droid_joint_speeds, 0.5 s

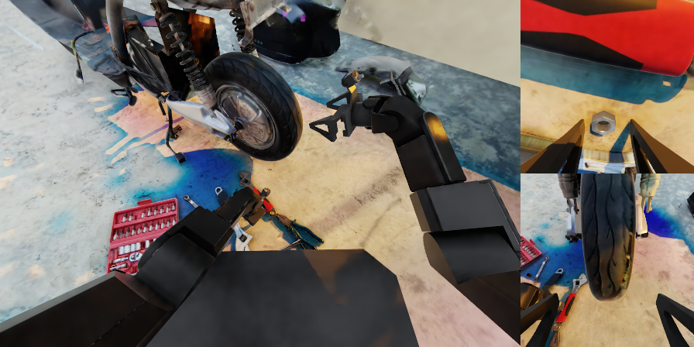R joints -26 23 10 -78 -38 47 46, 635 -155 391, 52 70 -49, 80 -61 -1, 99. L joints 23 4 -34 31 1 -14 -56, 466 63 14, -5 4 -100, -68 -73 0, 48. Torso joints 320. Base. Camera 221 24 785, 50 -1 -87, -2 -100 0

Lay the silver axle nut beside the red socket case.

[0.00, 0.00, 0.00, 0.00, 0.00, 0.00, 0.00, 0.00, 0.01, 0.00, 0.00, -0.03, 0.00, -0.02, 0.02, 1.00, 0.000, 0.000, 0.000, 0.000]
